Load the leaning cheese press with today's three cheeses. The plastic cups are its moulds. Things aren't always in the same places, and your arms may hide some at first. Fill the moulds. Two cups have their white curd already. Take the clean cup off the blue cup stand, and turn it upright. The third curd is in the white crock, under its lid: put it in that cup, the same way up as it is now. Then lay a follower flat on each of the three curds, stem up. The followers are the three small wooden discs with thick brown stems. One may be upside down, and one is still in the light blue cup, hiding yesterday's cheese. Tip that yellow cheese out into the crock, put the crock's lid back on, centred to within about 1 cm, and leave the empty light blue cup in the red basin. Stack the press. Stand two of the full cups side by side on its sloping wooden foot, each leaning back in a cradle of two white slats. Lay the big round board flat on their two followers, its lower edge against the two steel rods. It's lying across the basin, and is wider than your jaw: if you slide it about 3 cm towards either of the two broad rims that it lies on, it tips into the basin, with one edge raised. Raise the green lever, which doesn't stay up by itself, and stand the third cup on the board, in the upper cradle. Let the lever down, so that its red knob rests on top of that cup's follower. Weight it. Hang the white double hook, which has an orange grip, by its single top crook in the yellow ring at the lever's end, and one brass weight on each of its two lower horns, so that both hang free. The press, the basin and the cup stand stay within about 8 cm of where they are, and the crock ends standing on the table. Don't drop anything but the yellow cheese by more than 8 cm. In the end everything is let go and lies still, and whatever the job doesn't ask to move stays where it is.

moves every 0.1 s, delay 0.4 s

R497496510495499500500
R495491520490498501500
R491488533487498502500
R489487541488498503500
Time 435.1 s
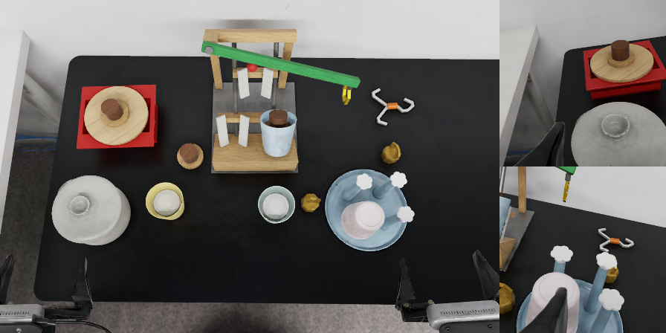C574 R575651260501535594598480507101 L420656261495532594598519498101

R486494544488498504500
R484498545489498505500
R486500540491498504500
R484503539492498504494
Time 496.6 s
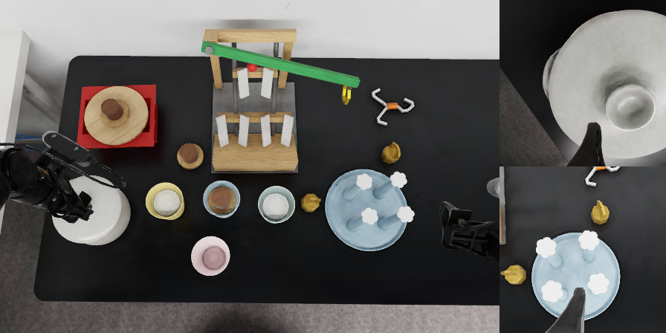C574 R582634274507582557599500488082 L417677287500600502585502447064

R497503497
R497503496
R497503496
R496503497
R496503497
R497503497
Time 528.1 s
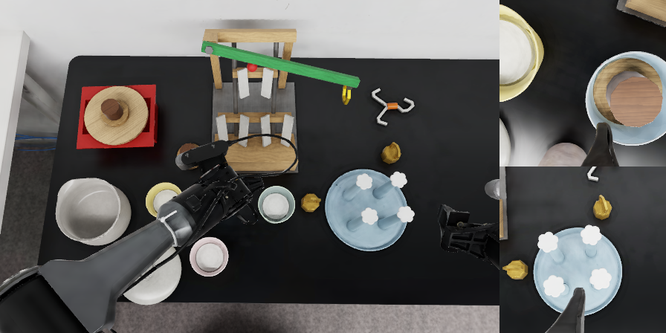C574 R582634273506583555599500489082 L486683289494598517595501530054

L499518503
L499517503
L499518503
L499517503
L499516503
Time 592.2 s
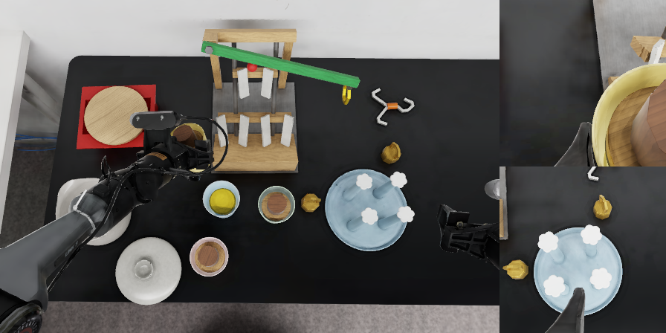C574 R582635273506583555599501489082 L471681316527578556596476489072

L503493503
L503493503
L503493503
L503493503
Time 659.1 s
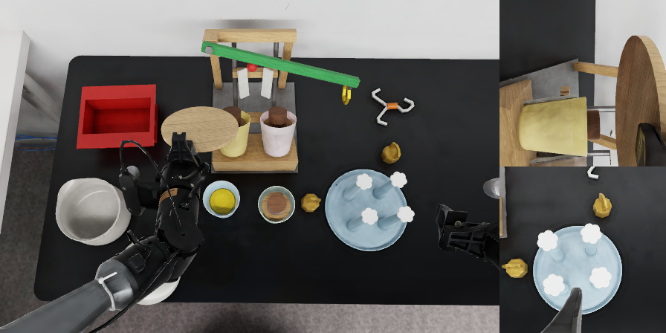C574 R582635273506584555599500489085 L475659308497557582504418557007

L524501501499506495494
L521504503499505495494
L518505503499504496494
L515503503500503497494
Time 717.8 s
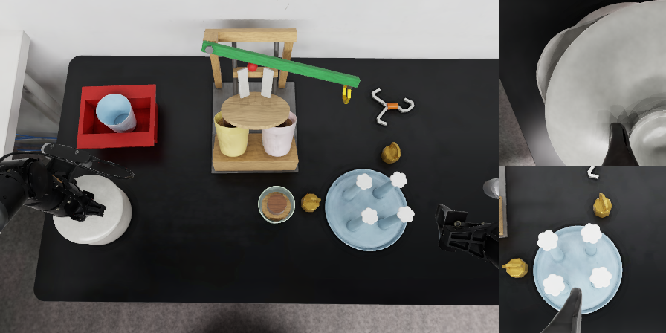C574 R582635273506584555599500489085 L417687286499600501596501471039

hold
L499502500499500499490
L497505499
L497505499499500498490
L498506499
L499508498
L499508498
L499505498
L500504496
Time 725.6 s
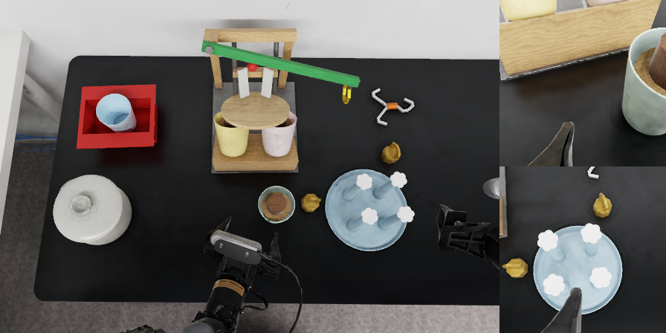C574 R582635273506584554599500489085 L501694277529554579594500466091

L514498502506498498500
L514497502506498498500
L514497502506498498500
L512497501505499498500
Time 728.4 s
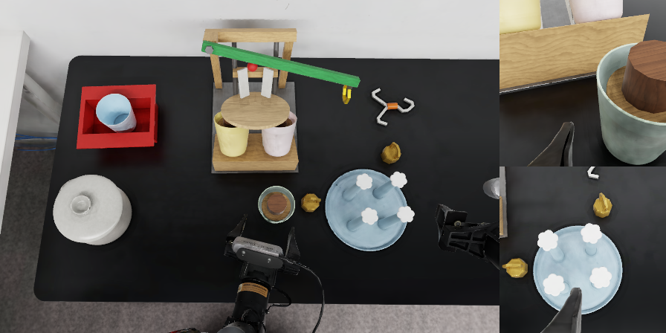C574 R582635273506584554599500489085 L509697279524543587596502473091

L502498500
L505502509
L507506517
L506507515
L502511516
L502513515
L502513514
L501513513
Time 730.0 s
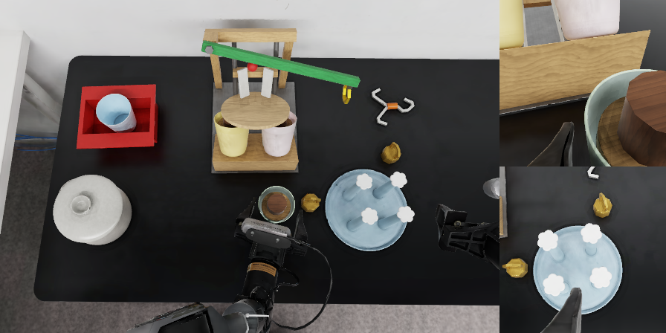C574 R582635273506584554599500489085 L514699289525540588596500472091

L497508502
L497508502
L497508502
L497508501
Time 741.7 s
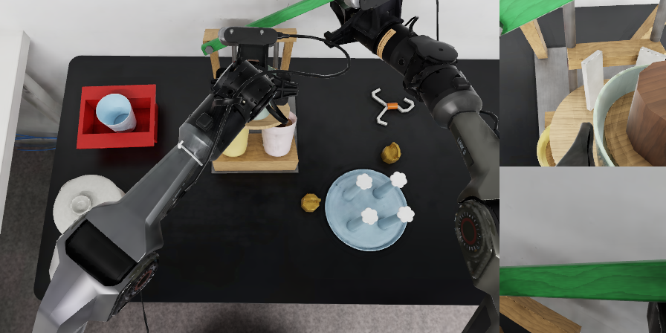C574 R541641371453534581586500551000 L503659336509587549599496488071

R500497500 L501494500
R500497500 L501494500
R500497500 L501494500
R500498500 L501494500
L501494500
L501495500
L501496500
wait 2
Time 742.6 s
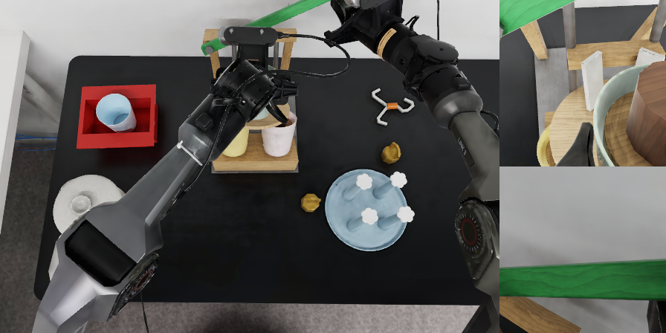C574 R541640371453534581586499550000 L503658336509587549599496488071

hold
hold
hold
hold
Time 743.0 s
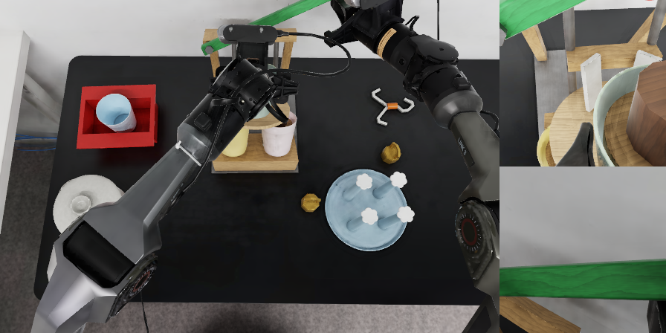C574 R541640371453534581586500550000 L503657336510586550599496488071

L501508507
L502516513
L501523517
L500529517499500500490
L499526513
L500522511
L501517509
L501516508
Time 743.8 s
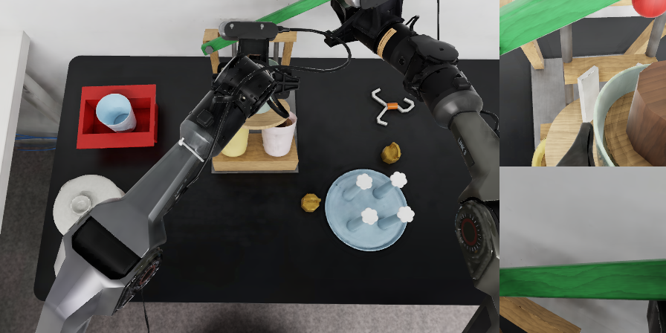C574 R541640371453534581586500550000 L503659339510585551599495489071

L500515507
L500515506
L500515506
L500515506
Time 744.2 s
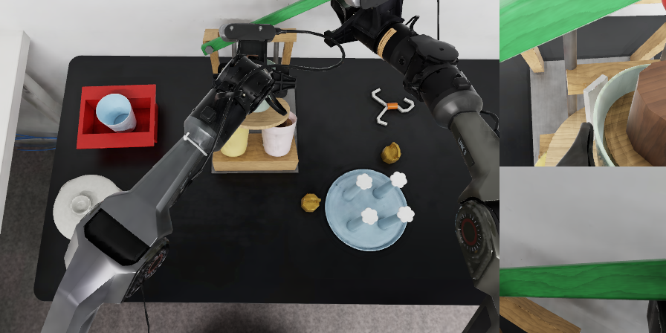C574 R541640371453534581586500550000 L503664342510586550599495489071

L499515505
L499512503
L499509502
L499509501
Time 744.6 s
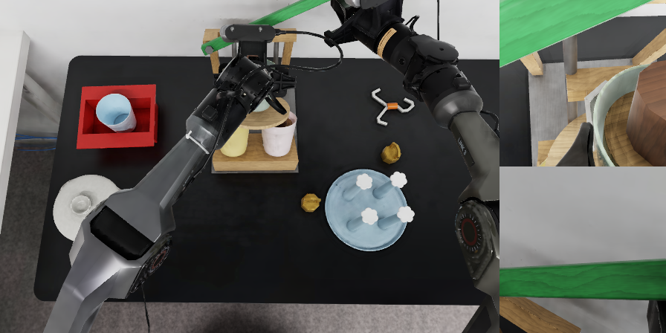C574 R541640371453534581586500550000 L503667344510586550599495489071

L499510501
L499510501
L499509501
L499509501
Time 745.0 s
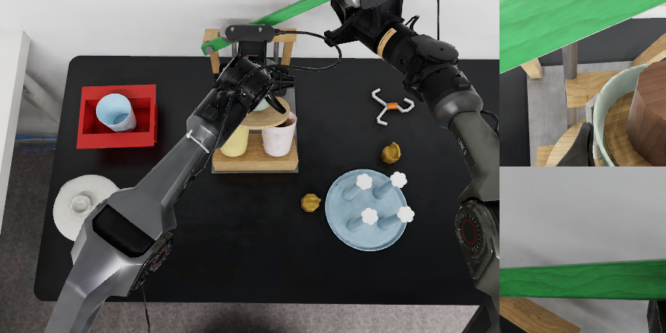C574 R541640371453534581586500550000 L503668345511585551599494489071

L499508500
L499508500
L499508501
L499508500
L499508500
L499508500
L499508500
L499508500
L499508500
L498508500
L498507500
L499506500
L499506500
L499505500
L499505500
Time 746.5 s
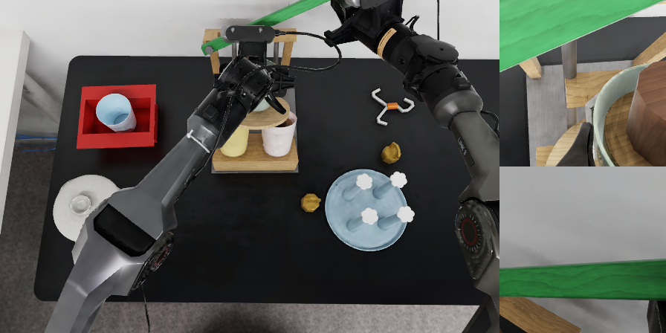C574 R541640371453534581586500550000 L503669345511586551599494489071

L500505500
L500505500
L499505500
L500504500
L500503500
L500503500
L500503500499500500515
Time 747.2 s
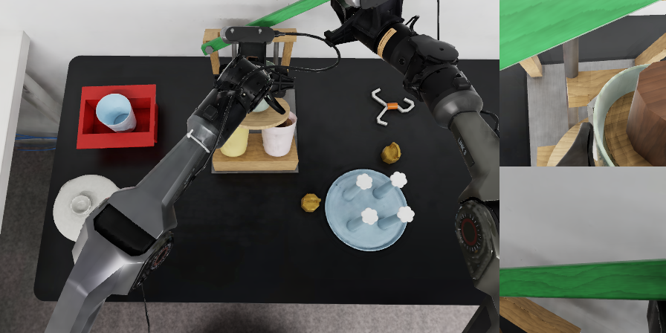C574 R541640371453534581586500550000 L503670345510586550599494489071

L500503500499500500515
L499503500499500500511
L498507499
L498508498
L498508498
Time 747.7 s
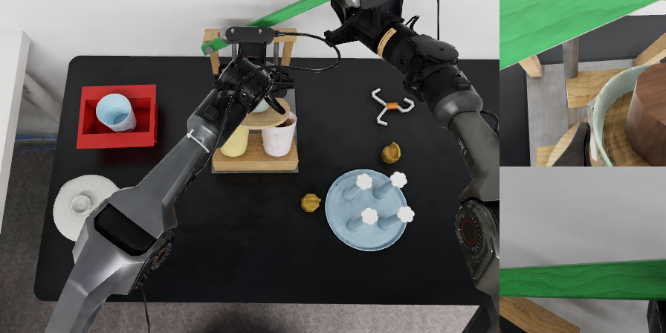C574 R541640371453534581586500550000 L503670345511586550599494489074

L498508498
L498508498
L497496490
L495484483
R503511493 L495474475
R506522486 L497469472498501501500
R505522486 L499480476498501501500
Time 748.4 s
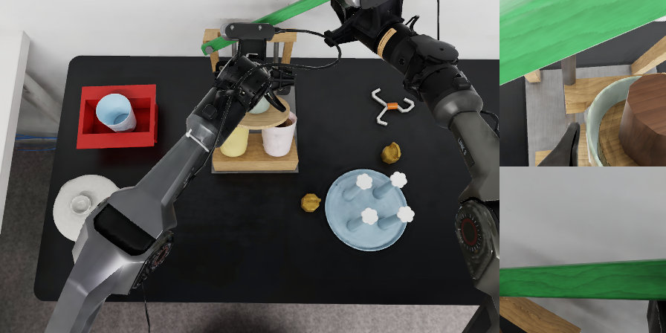C574 R541640371453534581586500550000 L503668346511585551599494489085

R505527485 L506491470496505503496
R505529482 L511500462495509505500
R504525484 L511504466495509505500
R503524485 L517512465495511505493
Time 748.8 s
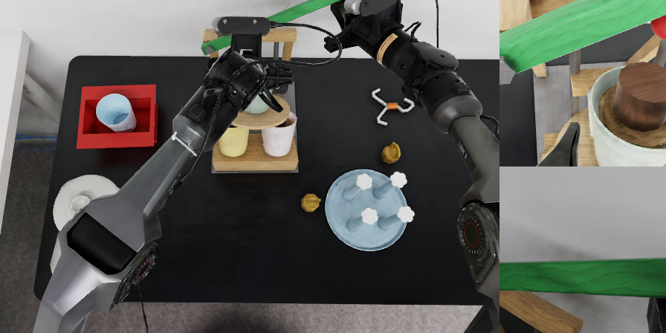C574 R541642368453533582586499551000 L502657341513584552599493488085

R502522486 L521519466495513504493
R501522485 L523525464495515505500
R501521486 L524529463495516505494
R500520486 L524532463495516505494
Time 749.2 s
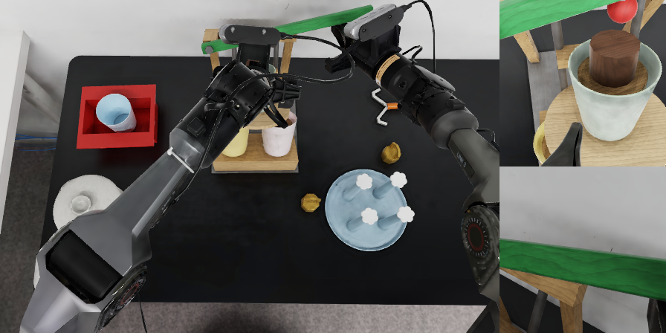C574 R542650364453534581586499550000 L504653332514586550598495481081

R499520487 L524533464495516504500
R499515490 L516526473496511503500
R499514489 L515526473497511503494
R500515486 L515529471497512504494
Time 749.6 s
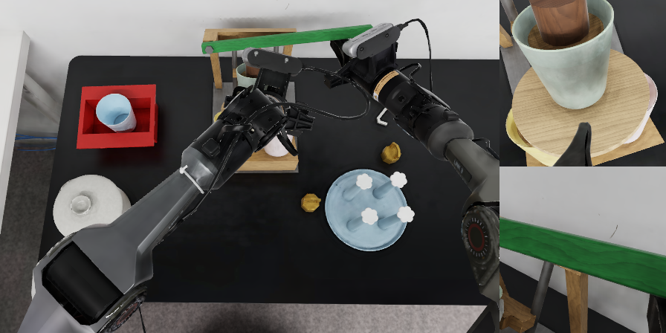C574 R543655360453534582587499550000 L510658324517588545595498468074

R500516483 L517534466496514504500
R500512487 L513528472496511504500
R503506485 L512530472496510504495
R507505481 L511533471496511504495
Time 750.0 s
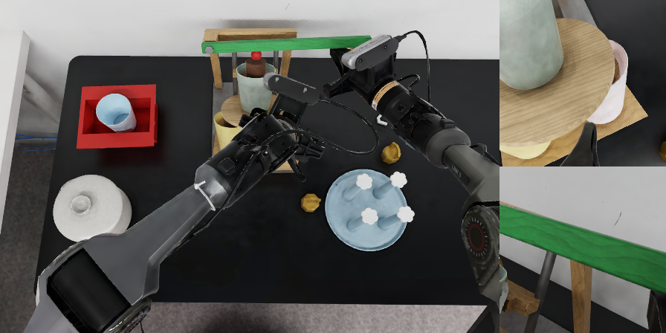C574 R543659357453533582587499550000 L516666315521589540589499454067

R510505477 L512540466496513505500
R509506483 L509535472496510504500
R506507489 L509538473496509504500
R503508494 L508543472496510505500
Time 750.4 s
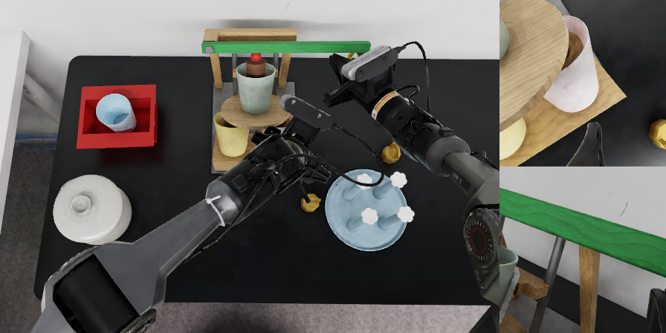C574 R543660354453533582586499550000 L521671308524590536583500445064

R502509495 L508547471496510505500
R502509495 L506541474496509505500
R502509495 L504538480496506504500
R502509495 L503535485497505504500
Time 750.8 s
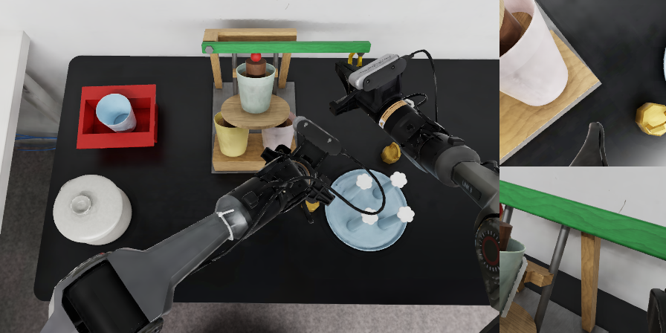C574 R545659349453532582586498551000 L525679300527591532576501435062

R502509495 L502534487497504504500
R502509495 L501532487497504504500
R501508496 L500529487497503504500
R501506497 L499525488497502503500
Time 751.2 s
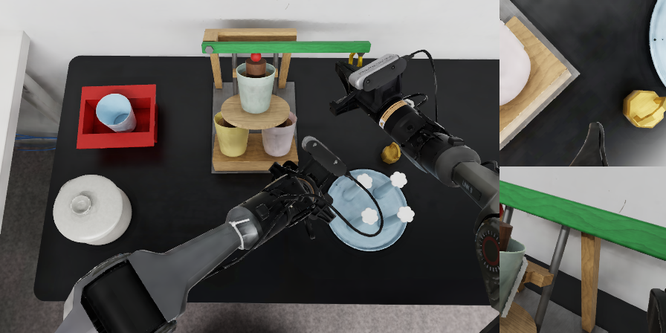C574 R545659349453532582586498551000 L528687295527592528570501429062

R500504498 L499523488497502503500
R500503499 L498523489497502503500
R500503499 L498524488497502504500
R500503500 L498524488497502504500
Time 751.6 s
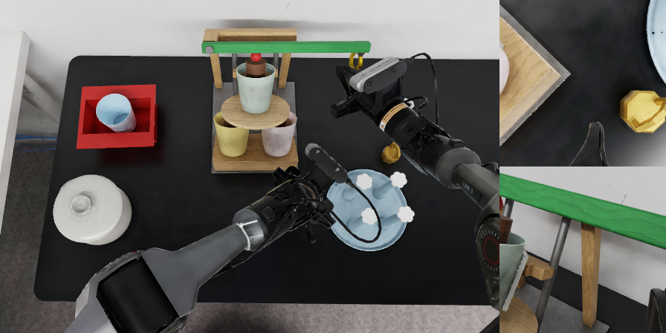C574 R546660348453533582586499550000 L529693294528592527568502427062

R500503500 L497521489497502504500
R500503499 L497517490497502503500
R500503499 L497514491497501503500
R500503500 L497513491497501503500
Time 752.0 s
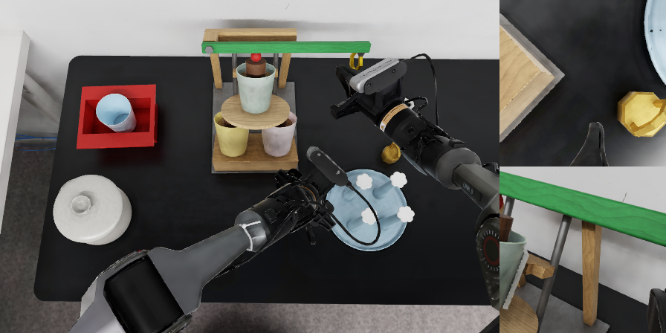C574 R546660348453533581586499550000 L530696294528592527567501426061

R500503500 L496513492497501503500
R500503500 L496513492497501503500
R499503499 L496513492497500503500
R500503500 L496513492498500503500
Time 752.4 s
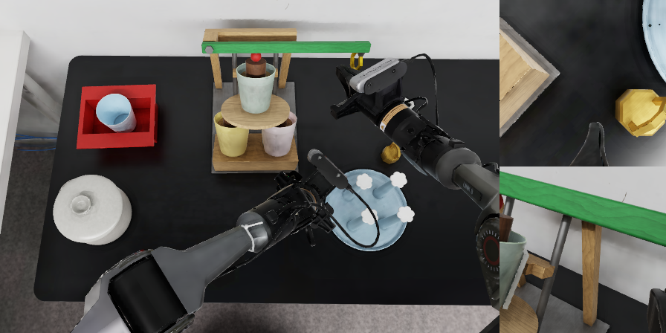C574 R546660348453533582586499550000 L530698293528592526566501425061

R500503499 L495513492498500503500
R500503500 L495513492498500503500
R499503500 L495513492497500503500
R499503499 L495513492497500504500
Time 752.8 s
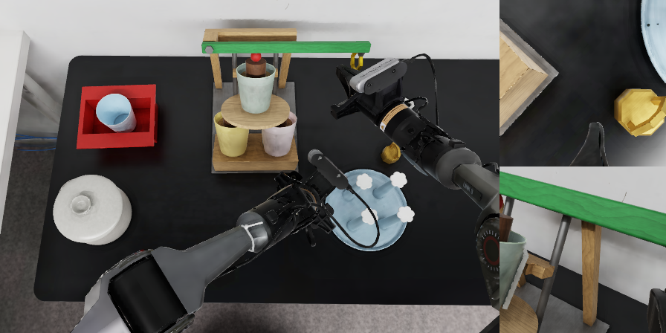C574 R546660348453533582586499550000 L531698293528592526566501425061

R499503499 L495514492497501504500
R499503500 L495513492498501504500
R499503500 L495513492498501504500
R499503499 L495513492497500504500
R499503499 L495513492497500504500
R499503500 L495513492497501504500
R499503499 L495513492497501504500
R499503499 L495513492498501504500
R499503500 L494513492497500504500
R499503500 L494514492497500504500
R499503499 L495514491497500504500
R499503499 L495513492497501504500
R499503500 L494514492497501504500
R499503500 L494513492498501504500
R499503499 L495513492497500504500
R499503499 L495513492497500504500
R499503499 L495513492497500504500
R499503499 L494514492497500504500
R499503499 L494514492497501504500
R499503500 L494513492497501504500
R499502500 L494514491497500504500
L494514491497500504500
L494514492497500504500
R500502500 L494514492497500504500
L494514492497500504500
L494514492497500504500
L494514492497500504500
L494514491497500504500
L495511492498500503500
L496508494498500503500
L496506495
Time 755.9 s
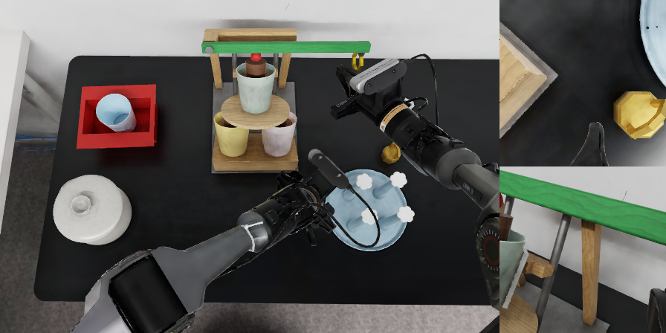C574 R546660348453533581586499550000 L531698293528592526566501425061

L496506496
L497505496
L497505496
L497505496
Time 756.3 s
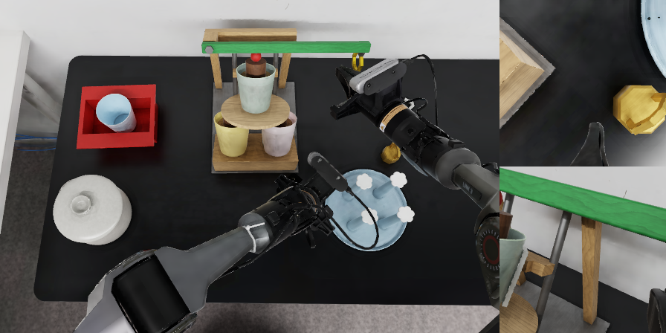C574 R546661348453534581586499551000 L530700292527593525566501425061

L498505496
L498505496
L498505496
L497504497
L497504497
L498503497
L498503497
L498503497
L498503498
L498503498
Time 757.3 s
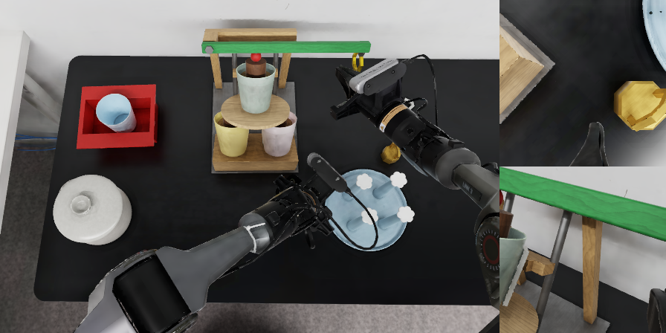C574 R546661348452534581586499551000 L530700291526593524566501425061

L498503498
L498503498
L498503498
L499503498
L499502498
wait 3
L502509501
L505517503
L505516504
L507514505
L509511506502500497500
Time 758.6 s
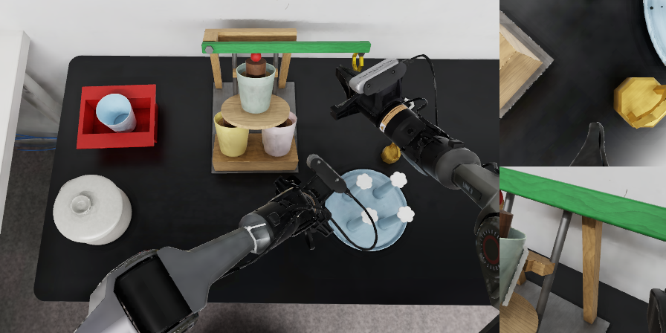C574 R546661348453534581586499551000 L530701291525594524566501425061

L510508507502500497500
L509508507502500497500
L508507506
L508505506
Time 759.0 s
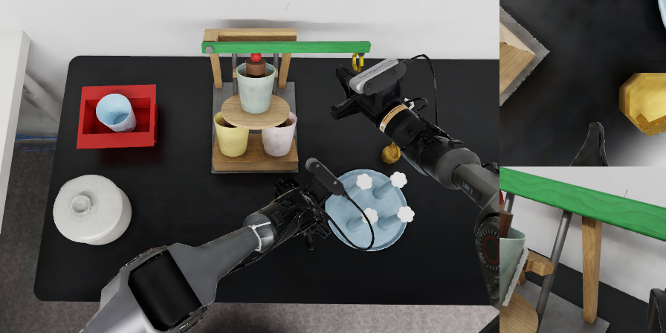C574 R546661348453534581586499551000 L529707290523595522566502425061

L507503506
L507503506
L507504506
L507504506
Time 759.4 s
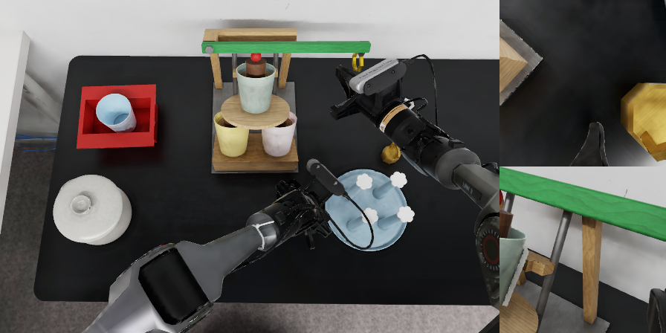C574 R546661348452534581586499551000 L531711291524595522566501425061

L506502506
L506499505
L505497505
L505496505
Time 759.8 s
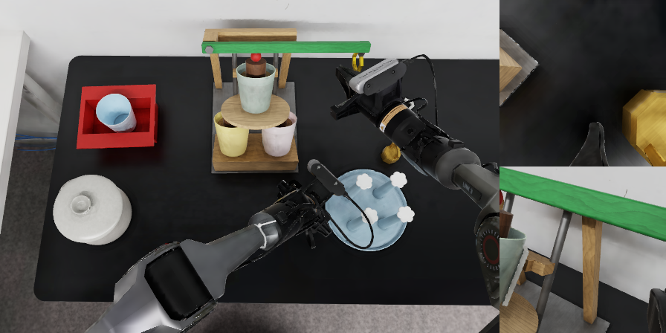C574 R546661348452534581586499551000 L531714292524595522566501425061

L505496505
L504496505
L504497504
L504497504
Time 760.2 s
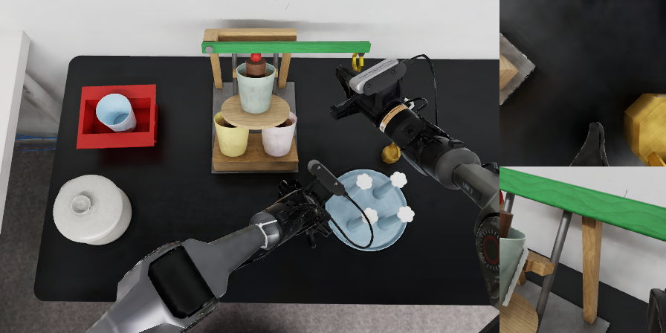C574 R546661348452534581586499551000 L532715292524595522566501425061

L504497504
L504497504
L504497504
L503497504
L502498503
L501499502
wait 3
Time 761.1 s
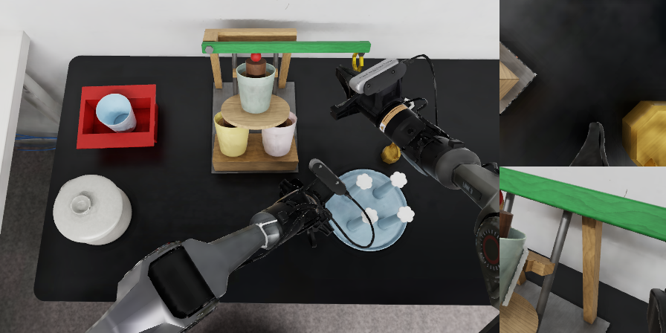C574 R546661348452534581586499551000 L533714293525594523566501425061

hold
L500499501500500500463
L500500501500500500463
L500500501500500500477
L499500500500500500487
L499500500500500500487
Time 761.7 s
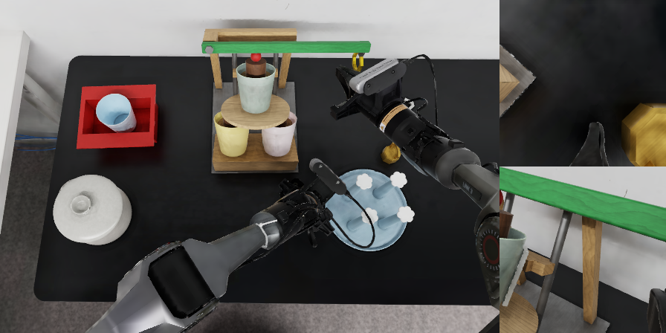C574 R546661348452534581586499551000 L533714293525594524566501425054

L499500501500500500487
L499500500
L499500500
L492487501500502500490
L485474502499504500490
L472473502500507500490
L464473506500509498490
L466476508501509497490
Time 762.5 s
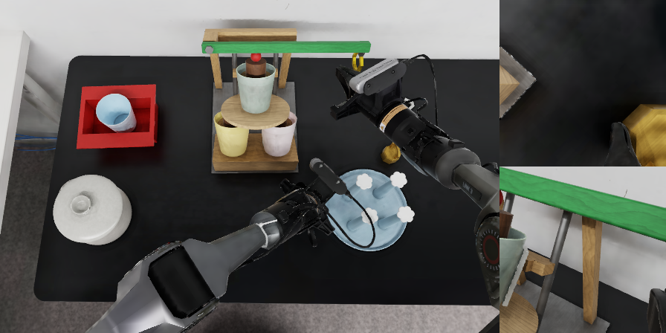C574 R546661348452534581586499551000 L533714293526594524566501425037

L469487508502508497490
L475494505503506497490
L479497504503505497490
L483497503503504497490
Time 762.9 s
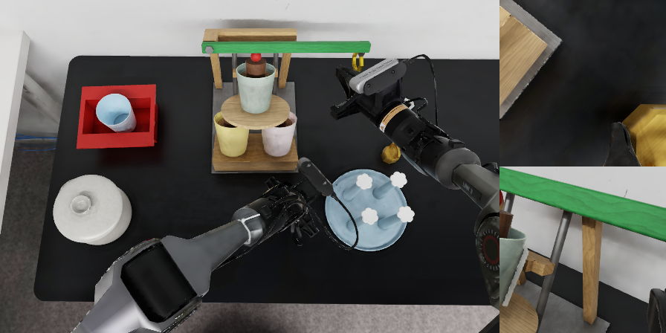C574 R546661348452534581586499551000 L523710292525595519559501419037

L489494505503502497490
L495494506503501497490
L498496506502500497490
L499497505502500497490
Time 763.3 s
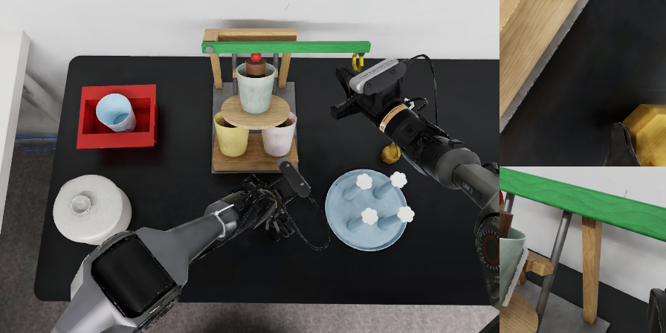C574 R546661348452534581586499551000 L514711292526595517553500415037

L498499505
L498501504
L497503503
L497504502
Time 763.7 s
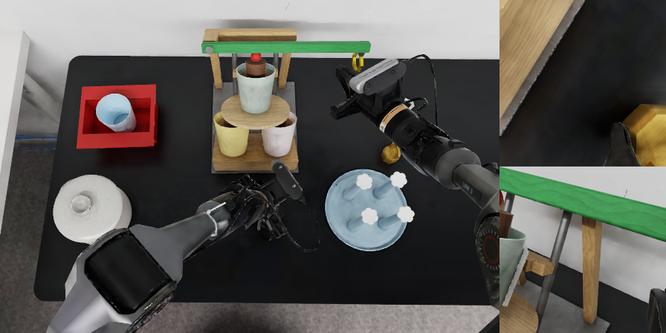C574 R546661348452534581586499551000 L511712292528594517551501414037

L497501502
L498499503
L497499502
L497499502
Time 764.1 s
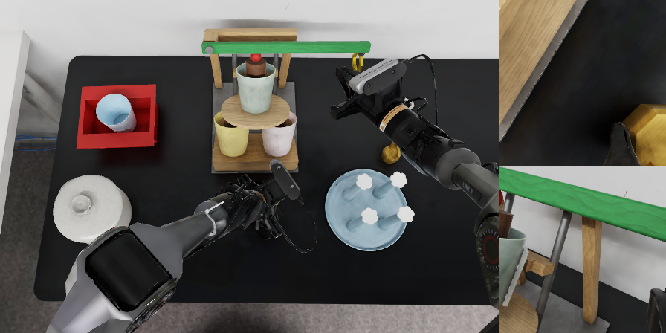C574 R546661348452534581586499551000 L511714293529594518550501414037

L497499502
L497499502
L497499502
L497499502
